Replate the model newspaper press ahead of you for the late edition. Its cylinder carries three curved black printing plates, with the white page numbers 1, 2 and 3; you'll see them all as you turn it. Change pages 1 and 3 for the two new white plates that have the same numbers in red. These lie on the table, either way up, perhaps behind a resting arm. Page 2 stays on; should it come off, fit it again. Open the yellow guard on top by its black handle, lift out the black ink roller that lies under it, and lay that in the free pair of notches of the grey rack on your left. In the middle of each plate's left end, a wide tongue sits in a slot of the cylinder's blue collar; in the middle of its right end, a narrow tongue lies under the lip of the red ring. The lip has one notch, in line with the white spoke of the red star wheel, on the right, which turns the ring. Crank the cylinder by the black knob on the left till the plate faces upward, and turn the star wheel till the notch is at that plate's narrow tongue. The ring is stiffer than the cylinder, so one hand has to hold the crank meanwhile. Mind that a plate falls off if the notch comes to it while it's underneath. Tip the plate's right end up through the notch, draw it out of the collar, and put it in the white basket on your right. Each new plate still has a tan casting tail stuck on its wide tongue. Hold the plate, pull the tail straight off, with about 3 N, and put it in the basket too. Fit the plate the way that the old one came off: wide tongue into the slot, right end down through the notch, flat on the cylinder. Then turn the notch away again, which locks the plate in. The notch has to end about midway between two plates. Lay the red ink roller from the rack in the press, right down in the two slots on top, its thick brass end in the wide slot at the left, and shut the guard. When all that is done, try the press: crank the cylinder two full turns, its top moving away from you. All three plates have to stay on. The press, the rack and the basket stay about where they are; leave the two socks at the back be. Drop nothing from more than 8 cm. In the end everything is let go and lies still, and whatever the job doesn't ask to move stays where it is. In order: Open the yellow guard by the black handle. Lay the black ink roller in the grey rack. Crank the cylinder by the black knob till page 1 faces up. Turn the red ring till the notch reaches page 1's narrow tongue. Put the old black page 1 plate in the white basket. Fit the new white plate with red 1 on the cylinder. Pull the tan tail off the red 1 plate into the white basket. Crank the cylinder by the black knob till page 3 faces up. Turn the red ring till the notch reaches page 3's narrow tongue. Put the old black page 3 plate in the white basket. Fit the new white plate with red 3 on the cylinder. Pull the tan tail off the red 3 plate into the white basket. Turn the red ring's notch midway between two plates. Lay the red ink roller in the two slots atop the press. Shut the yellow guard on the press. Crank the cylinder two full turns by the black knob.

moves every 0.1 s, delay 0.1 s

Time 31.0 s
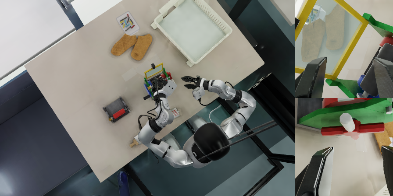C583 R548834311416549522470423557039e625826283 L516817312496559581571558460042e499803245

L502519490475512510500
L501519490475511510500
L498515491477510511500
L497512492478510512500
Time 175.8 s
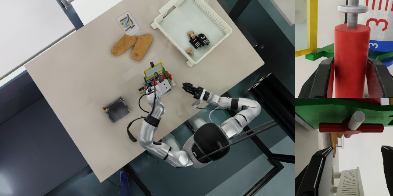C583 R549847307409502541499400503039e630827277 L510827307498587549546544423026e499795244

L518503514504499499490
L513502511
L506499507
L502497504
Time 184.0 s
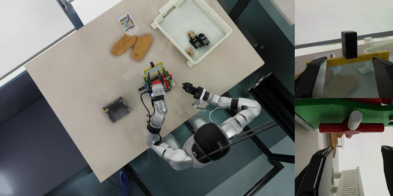C583 R549847307409502541499400503039e630827277 L509804321481495598598501519041e505831241

L504500499
L503500499
L503500499
L503499499
L503499499
L503500499
L503499499
L503499499
L503499499
L503500499
L503499499
L503500499
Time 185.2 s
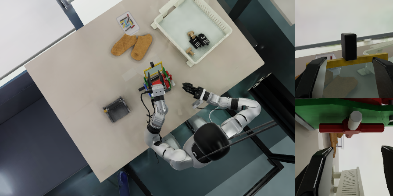C583 R549847307409502541499400503039e630827277 L510803320481494598598501519041e505831241

L503500500
L502500500
L502500500
L502500500
L502500500
L502500500
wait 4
L498500509497492499492
L495500519495484498492
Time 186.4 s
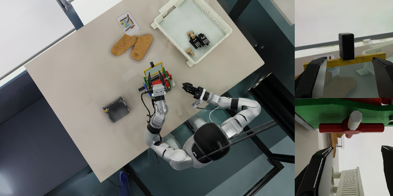C583 R549847307409502541499400503039e630827277 L510803321480494598598501520040e506831242

L491502525492478497492
L486506525490476497495
L488507518492483499500
L490507510495491500500
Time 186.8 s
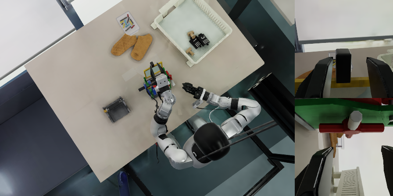C583 R549847307409502541499400503039e630827277 L509802330460501592592499540030e513826252

L493504503498497501480
L499500502500500501480
L501498501501500501490
L500498500
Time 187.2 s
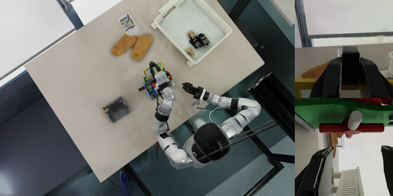C583 R549847307409502541499400503039e630827277 L507804331455504589589500545014e514825254

L500498500
L500498500
L503497496500500501505
L505496493
L510496484
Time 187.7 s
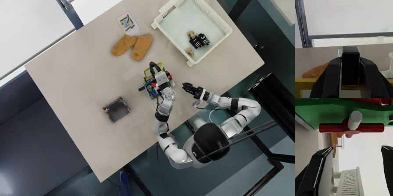C583 R549847307409502541499400503039e630827277 L507804331454504589589501546014e514825254

L513496477501501500500
L517499471502501501500
L518502468
L519507467
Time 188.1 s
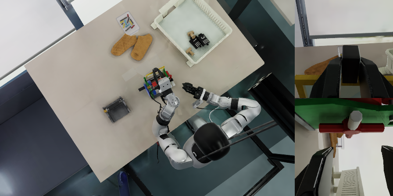C583 R549847307409502541499400503039e630827277 L511803323455502589589501545014e515829251

L518512468501500501500
L517517471
L516521473
L514526477501500502500e510526475
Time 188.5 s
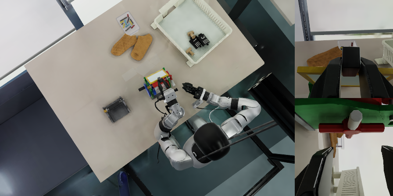C583 R549847307409502541499400503039e630827277 L517808312455501589589500545014e518837246

L513528480e508525471
L511528485
L509528489501501502500
L507526493
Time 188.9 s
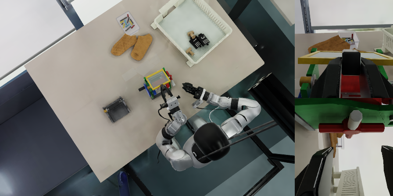C583 R549847307409502541499400503039e630827277 L520818305455500589589500545014e519845237

L505525496
L504522498
L503521499
L502515500499500500524
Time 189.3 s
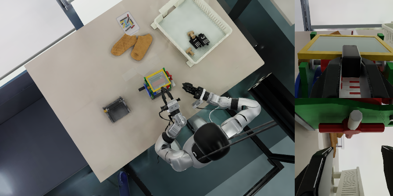C583 R549847307409502541499400503039e630827277 L521825303455497589589500545014e518847230

L502511500498500500524
L502503500500500500514
L502503499
L501503499
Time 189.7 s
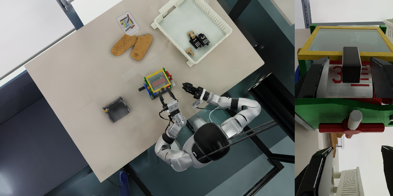C583 R549847307409502541499400503039e630827277 L521828303454498589589501546037e518848228

L501503499
L502503500
L505511487496510499500
L508519475493520499500
L497518474492523506500
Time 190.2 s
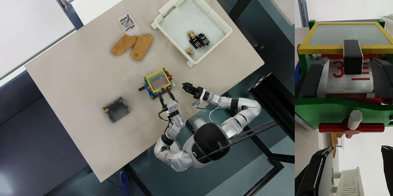C583 R549847307409502541499400503039e630827277 L521830300460500592591503540037e516847224

L487512482494520514500
L475510487496517520500
L470511488496516522500
L467511490496515523500
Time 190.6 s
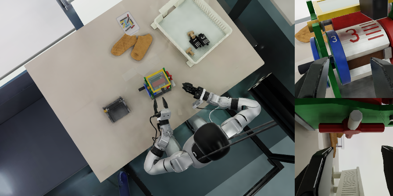C583 R549847307409502541499400503039e630827277 L515838293483506598596524515037e504838206

L467510492496515523500
L469510496496515524500
L471511498495514525500
L474511501493513525500
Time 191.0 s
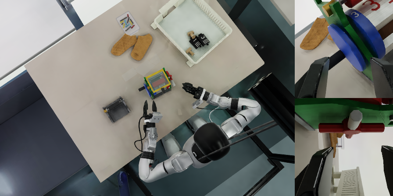C583 R549847307409502541499400503039e630827277 L505843290501509600586550495037e499828200

L476512503491513525500
L480513507489512525500
L482514509488512525500
L483513511487511525505
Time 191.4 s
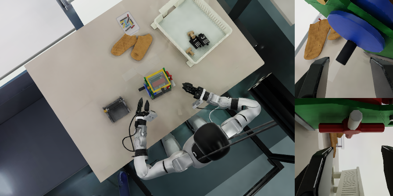C583 R549847307409502541499400503039e630827277 L498846293514519597564573476037e496825204

L484514513487511524505
L485514514488511524500
L484514514488510524500
L487511507491506515500
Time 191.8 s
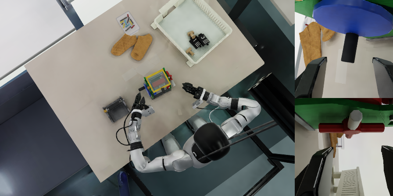C583 R549847307409502541499400503039e630827277 L494849299521537591534584458041e493823213

L491508500495501506500
L494503497
L496499499
L496498500
